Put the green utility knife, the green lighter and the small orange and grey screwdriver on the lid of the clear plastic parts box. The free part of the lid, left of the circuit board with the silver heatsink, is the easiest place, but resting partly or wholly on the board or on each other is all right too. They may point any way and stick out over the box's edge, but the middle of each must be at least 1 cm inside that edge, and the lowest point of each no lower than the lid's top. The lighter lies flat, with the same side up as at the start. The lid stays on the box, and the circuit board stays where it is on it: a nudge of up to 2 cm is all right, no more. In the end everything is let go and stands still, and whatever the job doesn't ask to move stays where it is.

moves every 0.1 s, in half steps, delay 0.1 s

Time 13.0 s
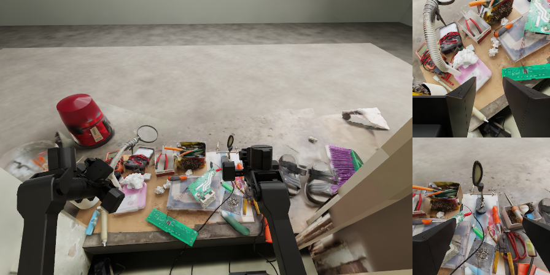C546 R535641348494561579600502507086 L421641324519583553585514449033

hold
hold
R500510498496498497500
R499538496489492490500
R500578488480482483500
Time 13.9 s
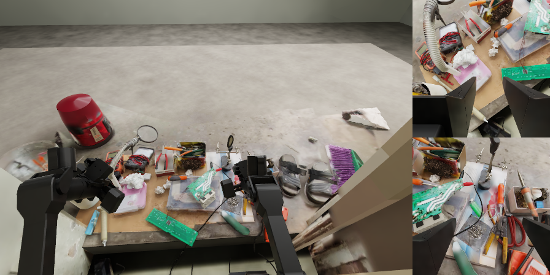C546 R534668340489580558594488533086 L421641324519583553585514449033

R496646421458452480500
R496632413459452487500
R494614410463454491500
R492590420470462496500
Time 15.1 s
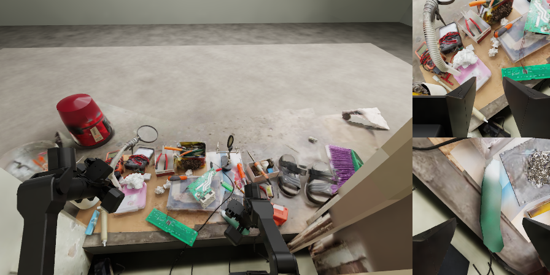C546 R533703314480597516566501575086 L421641324519583553585514449033

hold
R502506500500500498463
R502512502500498498463
R502514502500498500477
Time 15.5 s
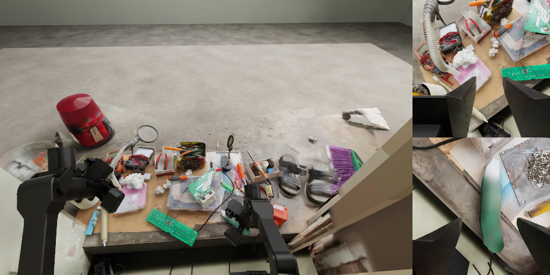C546 R533704314480597516566501575050 L421641324519583553585514449033

R502514502
R502512502500498500507
R502510502
R502508502
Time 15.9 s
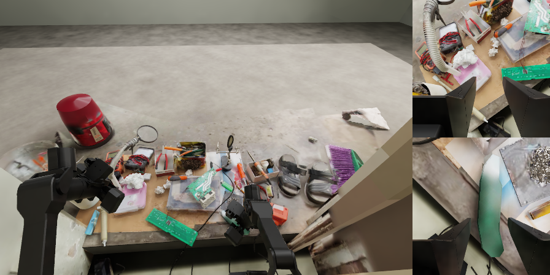C546 R533706315480597516565501576048 L421641324519583553585514449033

R500508500
R498508500
R498510500
R500510502
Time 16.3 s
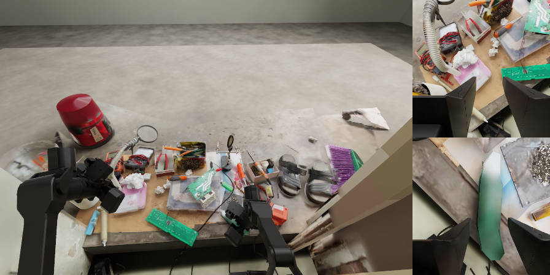C546 R533708315480597516565501576048 L421641324519583553585514449033

R500510502
R498510500
R500510500
R500508500
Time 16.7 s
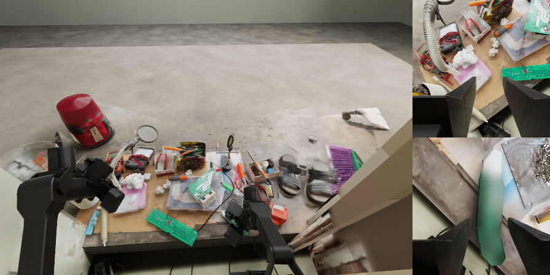C546 R533710315480597516565501576048 L421641324519583553585514449033

R500508500
R498504500
hold
hold
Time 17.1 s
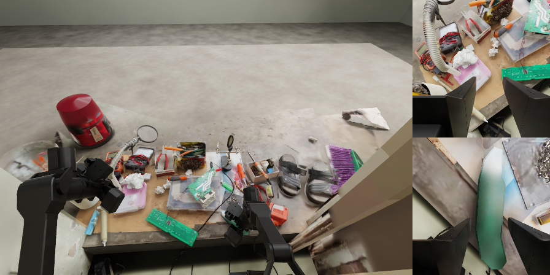C546 R533711315480597516565501576048 L421641324519583553585514449033

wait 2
R500500500500500500495
R500500500500500500495
R500500500500500500492
R500500500500500500492
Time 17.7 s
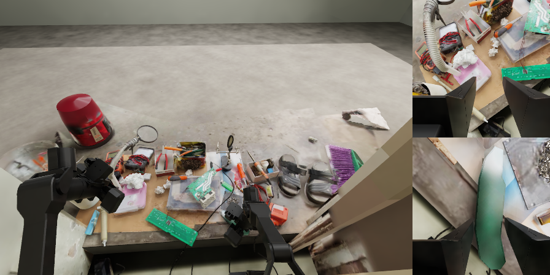C546 R533711315480597516565501576041 L421641324519583553585514449033

R500498500500500500492
R500498502502500500492
R500498500502500500495
R500500498500500500495
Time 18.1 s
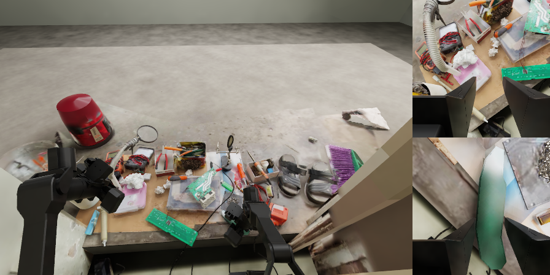C546 R533711315480597517565500576035 L421641324519583553585514449033

R511478493500500500506
R522458485
R520424483500508500500
R513402482500516500500
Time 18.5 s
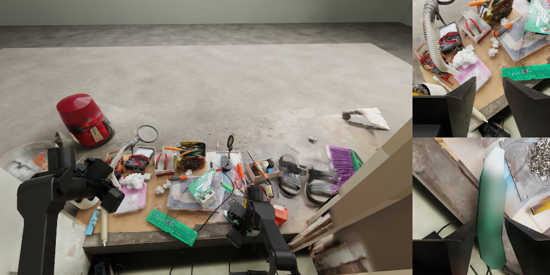C546 R536703313480597516566501576035 L421641324519583553585514449033

R486388502502528500500
R466390516500536502500
R455418522500532502500
R459446521500524500500
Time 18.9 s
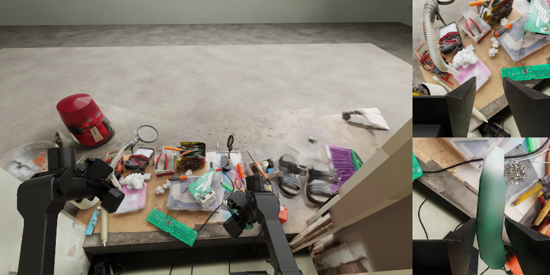C546 R531682315483597520581501559035 L421641324519583553585514449033

R459460519500520500500
R461456521502520500500
R476476511500512502500
R494492503
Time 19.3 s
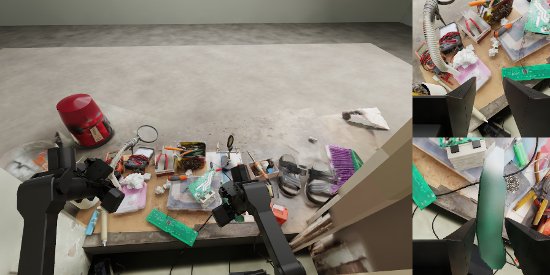C546 R524675319487597522587501549035 L421641324519583553585514449033

hold
hold
hold
R496498503
R489500509500504500500
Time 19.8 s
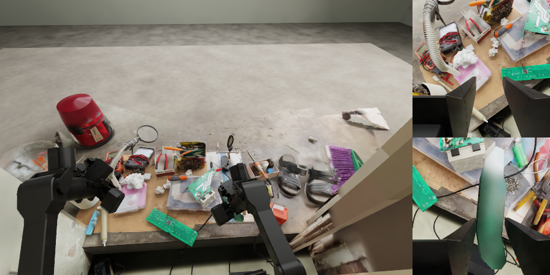C546 R524675319487597522587501549035 L421641324519583553585514449033

R480500515498510500500
R469500524496514499500
R456502530496516499500
R445504535496520499500
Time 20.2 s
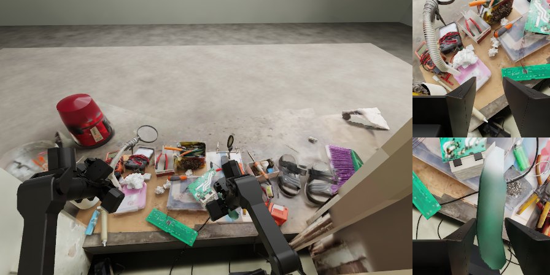C546 R518676323488597520590502543035 L421641324519583553585514449033

R434508538496524497500
R423508536498524498500
R413514533498526500500
R405520528498526500500
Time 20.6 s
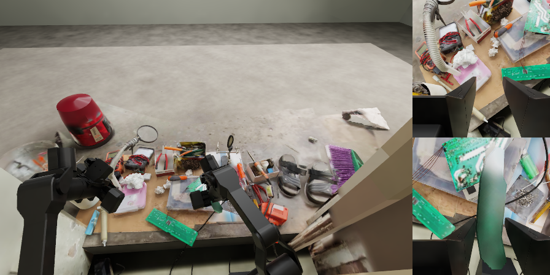C546 R503678330494598520596501527035 L421641324519583553585514449033

R400522523500526500500
R397526515502526500500
R398530507504524501500
R403530499504522501500
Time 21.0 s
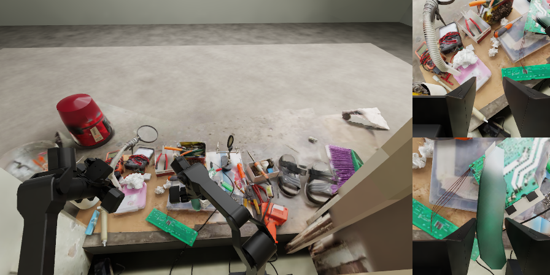C546 R483684333498598521600500510035 L421641324519583553585514449033

R410530494504522501500
R421526489506518501500
R435524487506514503500
R451518489504510503500
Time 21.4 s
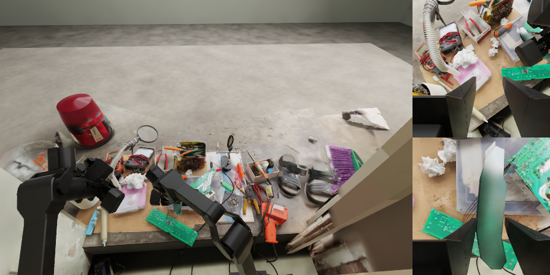C546 R466690331501597524600500497035 L421641324519583553585514449033

R473510494502508500500
R490504499
hold
hold
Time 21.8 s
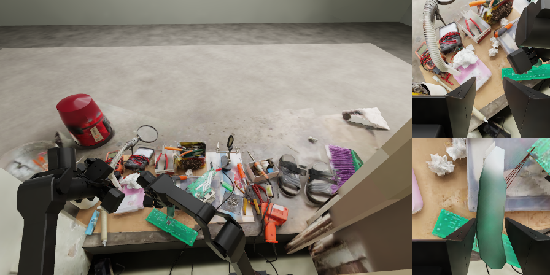C546 R463691330502597525600500494035 L421641324519583553585514449033

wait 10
R497506504
R495512509
R494516511
R492514511
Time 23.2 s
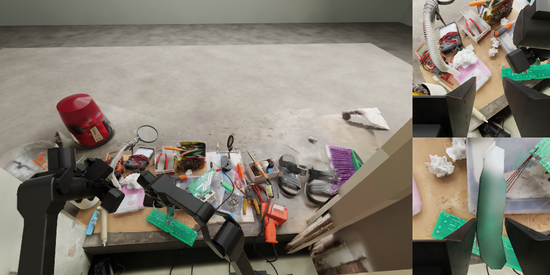C546 R462693331502597525600499494035 L421641324519583553585514449033

R494512511
R495510507500502502500
R495508507
R495508505
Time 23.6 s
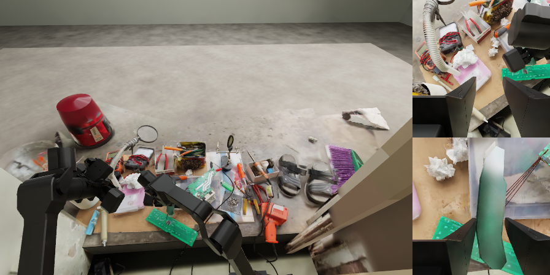C546 R461695333502597525600500493035 L421641324519583553585514449033

R497508506
R497506504
R497506504
R500508502
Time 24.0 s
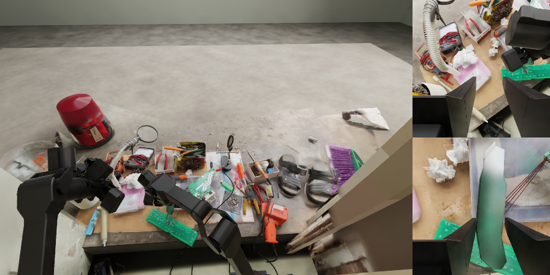C546 R461697334502597525600500493035 L421641324519583553585514449033

R500510502
R502510502
R500510502
R500510502
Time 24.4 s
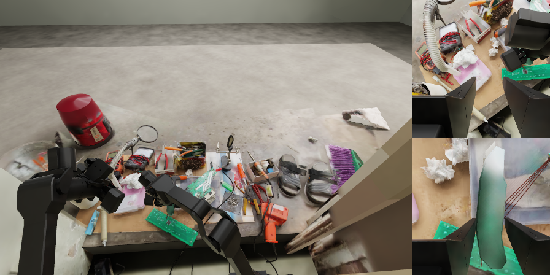C546 R461699335502597525600500493035 L421641324519583553585514449033

R500510502
R500510500
R500510502
R500506502
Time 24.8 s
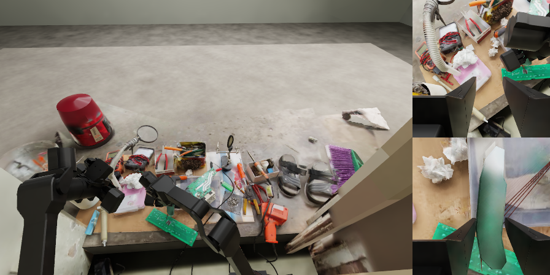C546 R461700335502597525600500493035 L421641324519583553585514449033

R500502500
hold
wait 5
R500500500500500500514
R500498502500500500513
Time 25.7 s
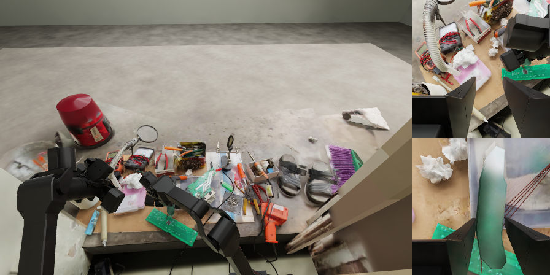C546 R461701335502597525600500493040 L421641324519583553585514449033

R500500500500500500508
hold
R499476496
R499450492
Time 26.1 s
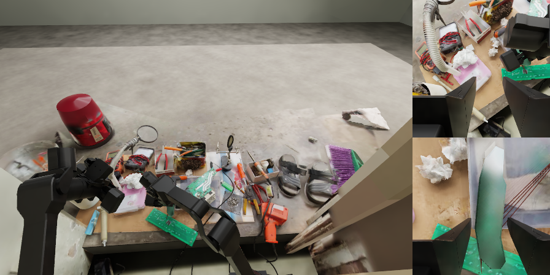C546 R461700335501597526600500493046 L421641324519583553585514449033

R508418489506488501500
R516402486512476500500
R534396490514466500500
R549398492512462500500
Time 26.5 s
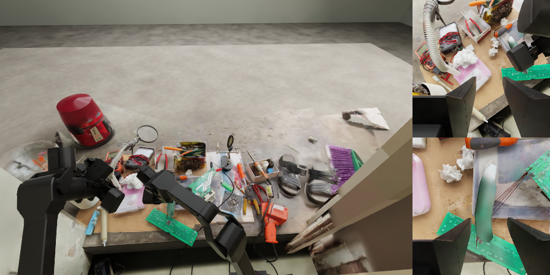C546 R464681332497595531600501507046 L421641324519583553585514449033

R571412497510462499500
R583420501510462499500
R592428504510460501500
R596430507510460501500
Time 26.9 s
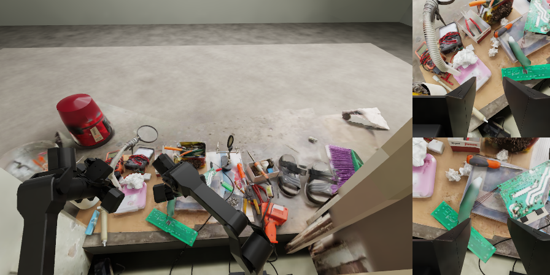C546 R480664333487593535594500534046 L421641324519583553585514449033

R558460506506476501500
R518488500502492500500
hold
hold
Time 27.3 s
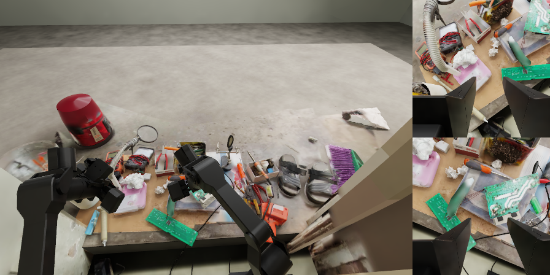C546 R487659333482592536590500544046 L421641324519583553585514449033

hold
hold
R503502504
R511510512498496498500
R521520521497492496500
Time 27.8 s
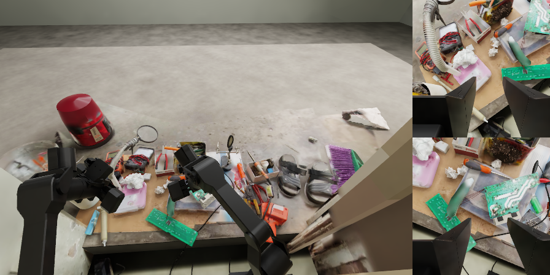C546 R488659334482592536590500544046 L421641324519583553585514449033

R531530528497488494500
R542538536495486493500
R551544539495484493500
R561550542495482493500
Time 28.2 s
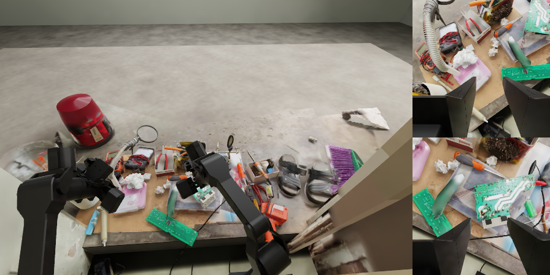C546 R496666341483594531585498552046 L421641324519583553585514449033

R567554543495480493500
R575558540495478495500
R580558535494478497500
R583558531496478499500
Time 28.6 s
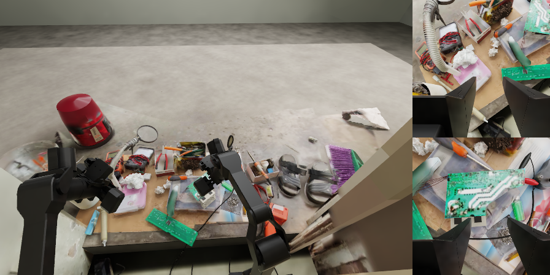C546 R511678349481595525577498564046 L421641324519583553585514449033

R583554525498478500500
R582554519500478502500
R579548513500480502500
R572544508501482504500
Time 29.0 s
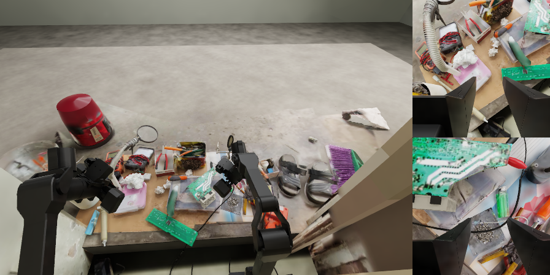C546 R527688353476595521567500575046 L421641324519583553585514449033

R562538504502486502500
R548530500502488502500
R536522501502492502500
R520514501
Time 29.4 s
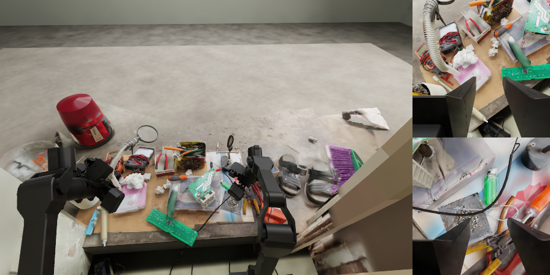C546 R538694353473594520560501580046 L421641324519583553585514449033

R508506499
hold
hold
hold
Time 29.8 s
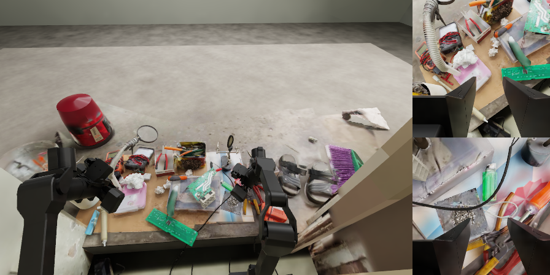C546 R539695353472594519560501580046 L421641324519583553585514449033

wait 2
R506510503502498500495
R507522505502496500495
R509522505502496500495
R504524503
R500526502
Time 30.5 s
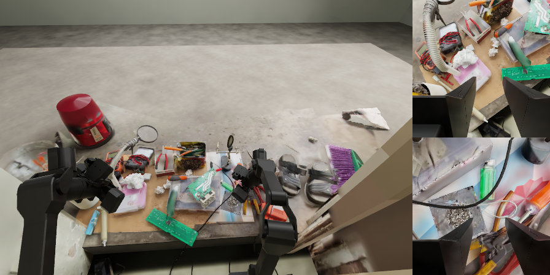C546 R540699354471594520558500581040 L421641324519583553585514449033

R498530502
R498522502
R493520507
R488518511
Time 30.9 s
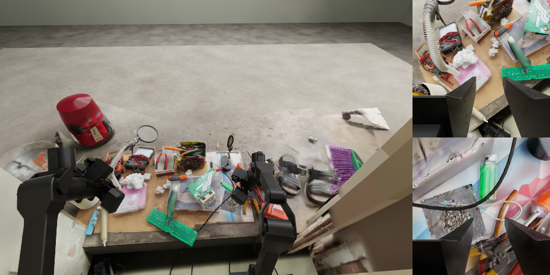C546 R539704355471594520558500581040 L421641324519583553585514449033

R484518512
R491512507
R491508509
R487504510
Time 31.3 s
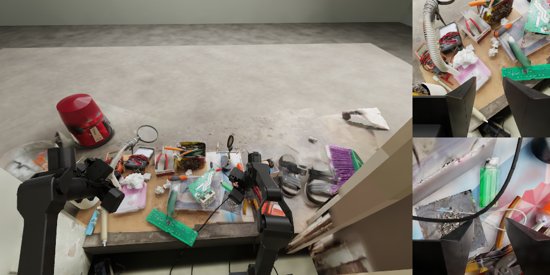C546 R537706356471594520558500582040 L421641324519583553585514449033

R486506512
R487504510
R488504511
R490502511
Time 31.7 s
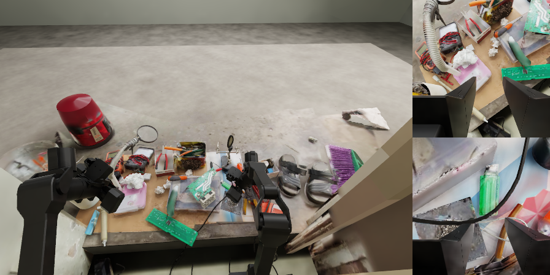C546 R534707358471594520558500582040 L421641324519583553585514449033

R491504509
R491504507
R493502505
R495502505
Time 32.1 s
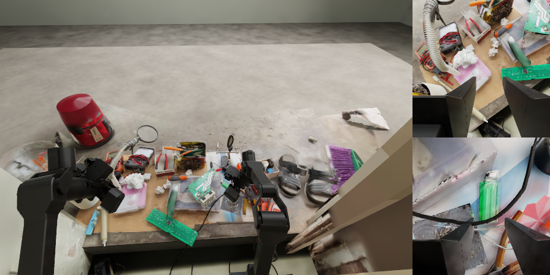C546 R532708360471594520558500582040 L421641324519583553585514449033

R497506506
R495506505
R495508505
R495506505
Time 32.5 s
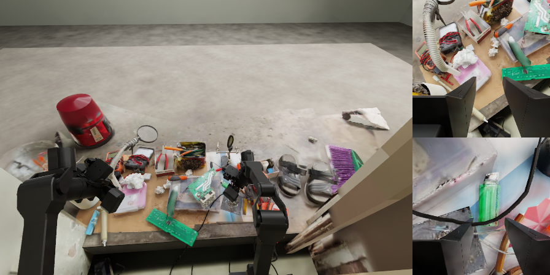C546 R531709360471594520558500582040 L421641324519583553585514449033

R497508504
R496508503
R495508505
R496508503
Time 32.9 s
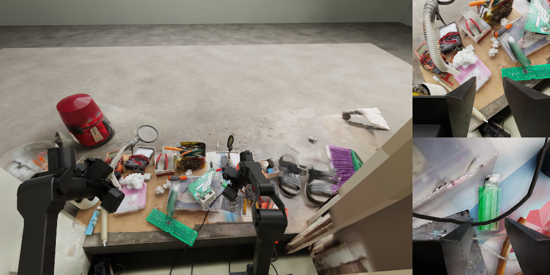C546 R531711361471594520558500582040 L421641324519583553585514449033

R497506504
hold
hold
hold
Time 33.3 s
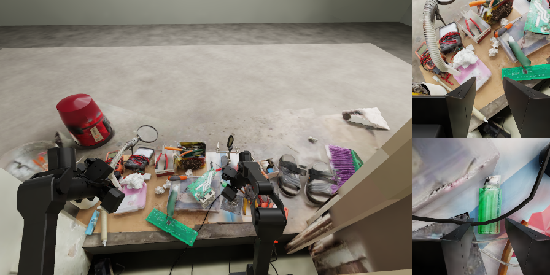C546 R530711362472594520558500581040 L421641324519583553585514449033

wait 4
R500498500500502500495
R500500498500500500495
R500500498500500500492
R500498500500500500492
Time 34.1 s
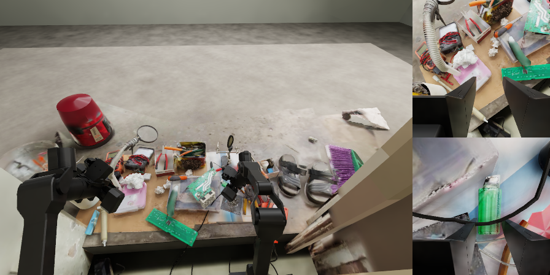C546 R530711361472594520558500581032 L421641324519583553585514449033

R498498500500500500495
R500496500500500500492
R500500500500500500495
R500498502500500500495
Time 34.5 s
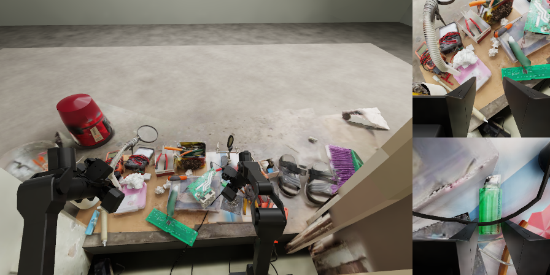C546 R530711361472594520558500581026 L421641324519583553585514449033

R504480497500502500492
R509462493498504500495
R527448479489502488495
R542444469481502475495
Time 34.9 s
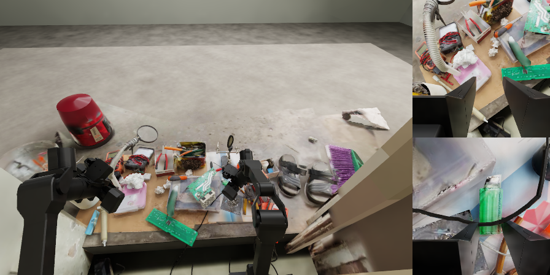C546 R532705360473595519560501580025 L421641324519583553585514449033

R552440459476500467506
R554438455474500466500
R545426452491510489500
R537416446507520509500
